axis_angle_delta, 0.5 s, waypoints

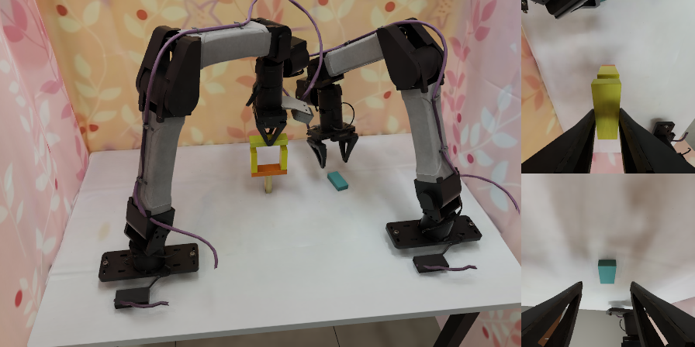R 251 -149 55, -33 -8 -94, 24 -97 0, 62. L 223 29 166, 0 0 -100, -100 0 0, 28. Camera -571 159 731, 76 -11 -64, -14 -99 0

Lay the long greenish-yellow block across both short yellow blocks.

right position: -1.4 -0.6 -3.6; rotation: -0.77 0.49 0.41 0.6; gripper: 6.1
left position: -0.1 0.0 -1.3; rotation: 0.71 0.44 0.55 0.1; gripper: 1.1
